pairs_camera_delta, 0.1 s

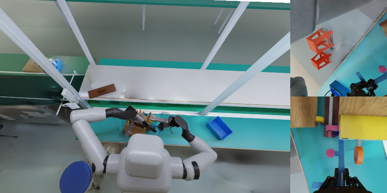R 128 269 1091, -33 35 88, 32 -83 45, 14. L 68 262 951, 69 62 39, -28 -27 92, 27. Camera 1196, 2 -49 -87

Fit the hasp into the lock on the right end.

R: rotation rx=+0.1 ry=+0.0 rz=-0.1 grip=-14 | L: position x=+1 y=+7 z=+7 rotation rx=-1.6 ry=-1.8 rz=-2.7 grip=+1
